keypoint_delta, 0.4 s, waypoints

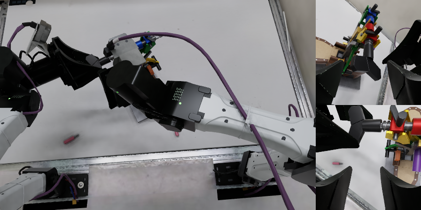R -117 558 253, -59 50 63, 79 23 56, 50. L -171 550 311, 89 0 45, 37 -57 -73, 79. Camera 804, -1 94 33, 100 1 0

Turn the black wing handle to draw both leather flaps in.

R500501500497497498504500503 L499493503478456544525541453
